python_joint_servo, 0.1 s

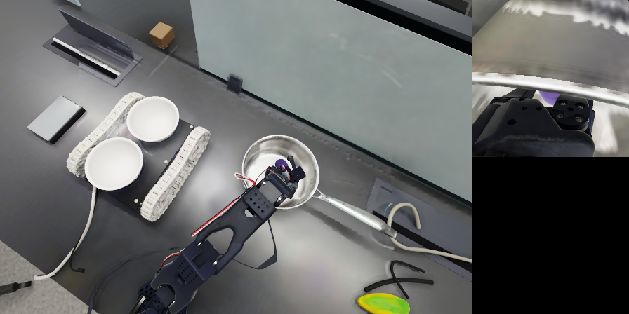R joints 15 39 -37 59 23 1, 354 -81 25, 49 -10 -86, -11 98 -18, 43. Camera 146 -48 577, 32 15 -93, 52 -85 4
arm.servo_j([0.268, 0.676, -0.649, 1.038, 0.404, 0.009])
arm.gripper.move(0.043)

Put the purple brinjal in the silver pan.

arm.servo_j([0.257, 0.683, -0.800, 1.158, 0.417, 0.007])
